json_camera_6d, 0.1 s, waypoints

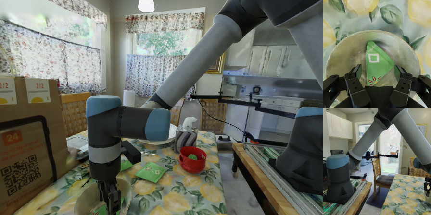R -151 271 363, -6 98 21, 63 20 -75, 62. Camera 395, 7 -98 -21
{"arm": {"position": [-0.151, 0.271, 0.363], "rotation": [0.773, -0.086, 0.628, 0.632, 0.198, -0.750], "gripper": 0.062}}

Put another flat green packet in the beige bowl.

{"arm": {"position": [-0.151, 0.271, 0.363], "rotation": [0.773, -0.082, 0.629, 0.631, 0.202, -0.749], "gripper": 0.062}}
